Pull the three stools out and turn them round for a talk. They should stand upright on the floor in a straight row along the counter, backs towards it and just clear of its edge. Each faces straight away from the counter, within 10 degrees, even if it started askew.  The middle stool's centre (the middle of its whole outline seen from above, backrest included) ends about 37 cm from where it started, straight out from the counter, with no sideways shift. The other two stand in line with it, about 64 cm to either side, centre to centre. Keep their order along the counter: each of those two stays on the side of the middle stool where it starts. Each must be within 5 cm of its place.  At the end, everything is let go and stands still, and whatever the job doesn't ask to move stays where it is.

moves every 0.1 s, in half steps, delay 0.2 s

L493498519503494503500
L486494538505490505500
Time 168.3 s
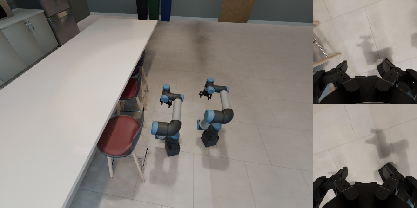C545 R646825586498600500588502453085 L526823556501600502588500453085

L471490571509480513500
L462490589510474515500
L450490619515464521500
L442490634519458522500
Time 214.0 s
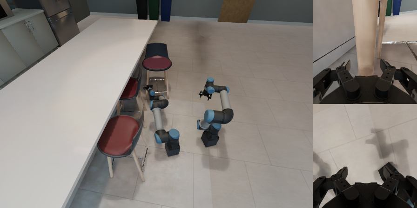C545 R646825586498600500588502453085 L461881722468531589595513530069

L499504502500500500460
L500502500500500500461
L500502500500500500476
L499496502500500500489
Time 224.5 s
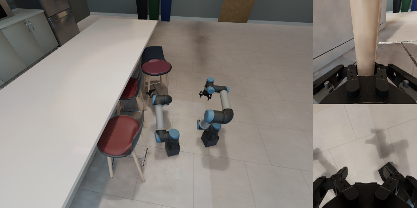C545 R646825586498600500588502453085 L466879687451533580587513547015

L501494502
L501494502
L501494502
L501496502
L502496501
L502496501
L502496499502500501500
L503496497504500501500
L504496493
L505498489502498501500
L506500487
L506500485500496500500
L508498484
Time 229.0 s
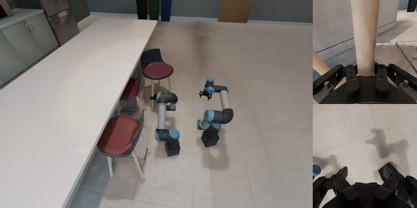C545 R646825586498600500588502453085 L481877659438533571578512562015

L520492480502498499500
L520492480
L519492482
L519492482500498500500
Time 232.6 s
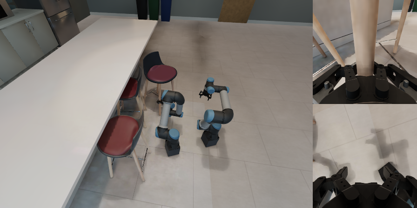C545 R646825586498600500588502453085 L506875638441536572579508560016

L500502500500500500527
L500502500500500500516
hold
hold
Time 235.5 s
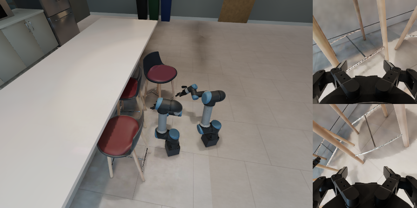C545 R567853630434573520569548555085 L482860590424556533549516586085

R383554511534458530500 L467490454495484495500
R394554503536460530500 L483494477499492498500
R400554503536462530500 L491496487
R411554493537464532500 L499496498
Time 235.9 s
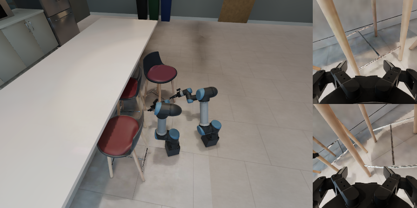C545 R545862633417555513541543580085 L474858580423560522540518590085

R420554491537464532500
R440548484532470529500
R453544483529474524500
R471532484520482518500
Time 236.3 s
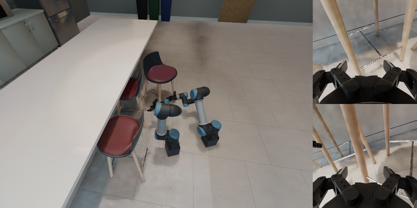C545 R529872632406535503514528595085 L474858579423560521539518590085

R478526488515486512500
R489514493507492506500
R495508497
hold
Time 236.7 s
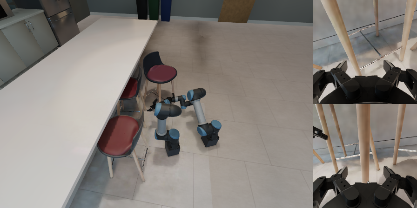C545 R524877630403524496500516599085 L474858579423560522539518590085

hold
hold
R482506499
R465510499
R440518499
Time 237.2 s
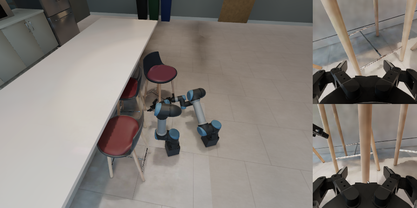C545 R523878630403524495499516599085 L474858579423560522539517590085

R430520498
R426522497
R433520497
R447516496500502500485
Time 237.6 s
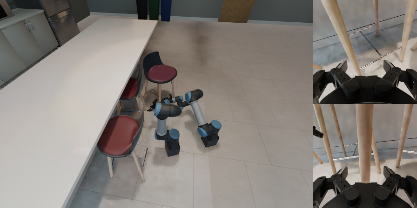C545 R513881630403524495499515599085 L474858579423560521539517590085

R457512497500502500485
R474508497498502499472
R482508499498500499485
R492506500498500499460
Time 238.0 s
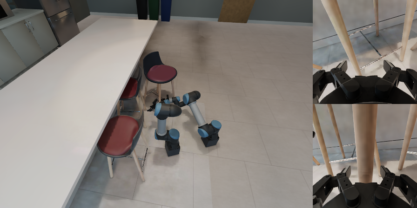C545 R503883629403524496500515599068 L474858579423560521539517590085

R496504501500500500460
R498502499500500500462
R498502499500500500478
R500502500500500500492
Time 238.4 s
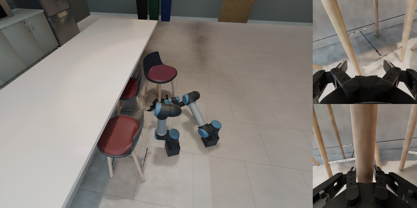C545 R502883629403524496500516599030 L474858579423560521539517590085

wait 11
R501502502
R503502505499500498500
R506502508
R510500511
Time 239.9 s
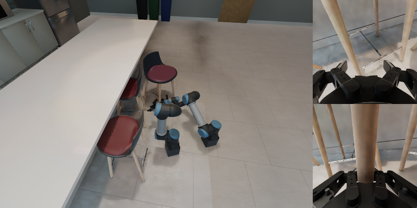C545 R502884629403524495499516599015 L474858579423560521539517590085

R514500516
R516498519501504498500
R519498524
R520496526
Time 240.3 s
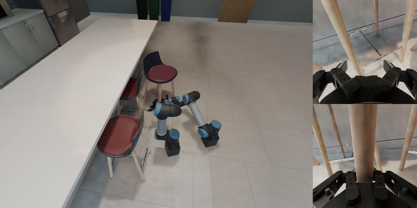C545 R503884630403525495499516599015 L474858579423560521539517590085

R523496531
R524494533502504499500
R527494538502506499500
R527492540502506499500
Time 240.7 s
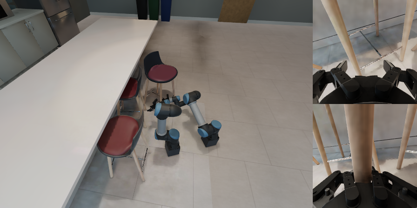C545 R506884633403525496500517599015 L474858579423560521539517590085

R529492541
R526492542501504498500
R528492543
R526490542502506499500
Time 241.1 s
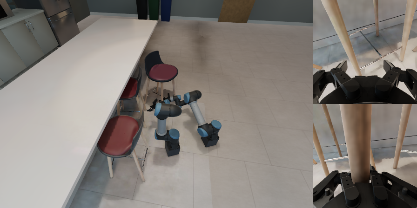C545 R510884638403526498502516599015 L474858579423560521539517590085

R528490543502506499500
R526490544502506499500
R500500500500500500500
R500500500
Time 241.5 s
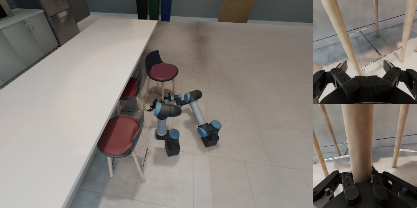C545 R512884641404527498503517599015 L474858579423560521539517590085

R507486527
R505488520
R501492511
R503496505
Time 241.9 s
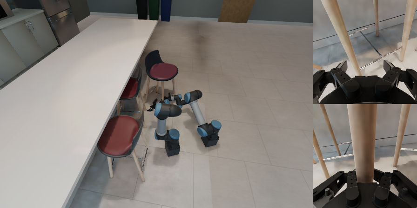C545 R512885642404527497502517598015 L474858579423560521539517590085

R503496505
R503496505
R503496505
R504496507502504501500
R506496508504506501500
R508498510504506501500
R509500513
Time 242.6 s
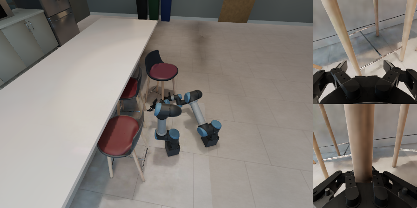C545 R512884643404526499503517599015 L474858579423560521539517590085

R512502516
R514502518
R515502523501502498500
R516502525
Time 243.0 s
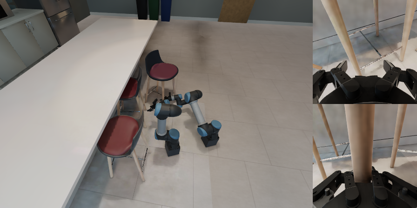C545 R514884644403526500504515599015 L474858579423560521539517590085

R520502528501504498500
R525498538501506498500
R530500545501506496500
R518498527
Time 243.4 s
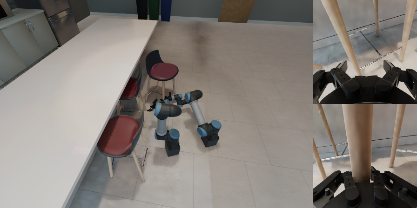C545 R515884647404527501505515599015 L474858579423560521539517590085

R521494537
R517494529502504499500
R517494531
R519494532
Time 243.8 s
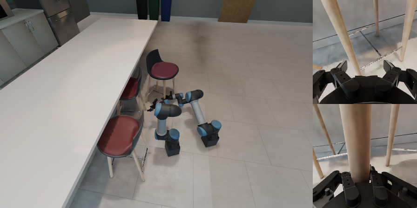C545 R519884652404528502507515599015 L474858579423560521539517590085

R519494532501504498500
R517496529
R517496531
R519496532502504499500
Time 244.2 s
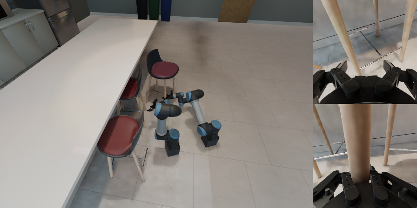C545 R521884656404529504508515599015 L474858579423560522539517590085

R520498534
R519500536502506499500
R521498539
R519498538
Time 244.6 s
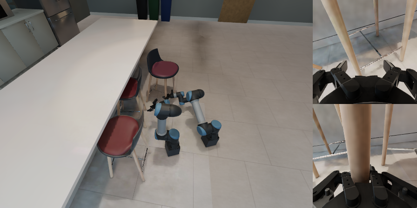C545 R523884660404529505510515598015 L474858579423560522539517590085

R514500526
R514502526501504498500
R515502529
R519502536
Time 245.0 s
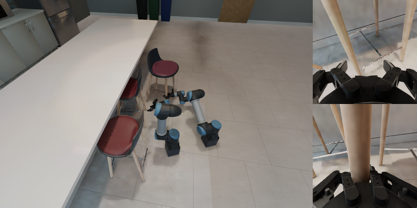C545 R526884665405529506511514598015 L474858579423560522539517590085

R517500538501504498500
R517502536
R516500535501504498500
R516502533502504499500
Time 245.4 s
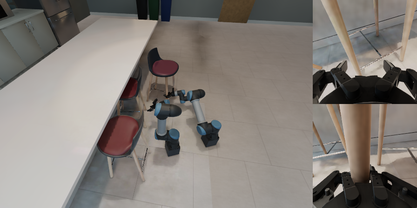C545 R528883670405530508512514598015 L474858579423560522539517590085

R516500535
R516502533
R516500533501504498500
R516502533
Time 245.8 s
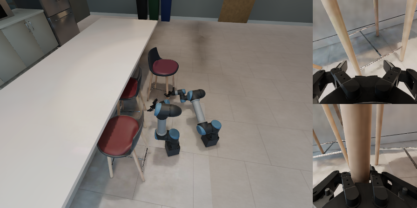C545 R530883675405530509514513598015 L474858579423560522539517590085

R516500535501504498500
R516502533501504498500
R514502533
R515504531501504498500
